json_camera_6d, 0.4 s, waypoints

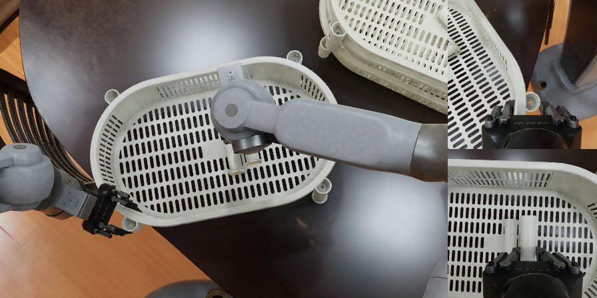R 45 -30 1115, 7 8 99, 97 -24 -5, 26. L -177 142 1106, 47 33 82, -39 91 -14, 42. Camera 1194, 0 -23 -97
{"right": {"position": [0.045, -0.030, 1.115], "rotation": [-0.231, -0.968, 0.096, 0.970, -0.237, -0.050], "gripper": 0.026}, "left": {"position": [-0.177, 0.142, 1.106], "rotation": [0.788, 0.255, -0.561, -0.393, 0.909, -0.139], "gripper": 0.042}}

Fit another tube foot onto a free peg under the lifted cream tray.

{"right": {"position": [0.038, -0.046, 0.982], "rotation": [-0.306, -0.920, -0.246, 0.899, -0.364, 0.244], "gripper": 0.000}, "left": {"position": [-0.117, 0.109, 1.044], "rotation": [0.877, -0.034, -0.478, -0.062, 0.981, -0.183], "gripper": 0.000}}
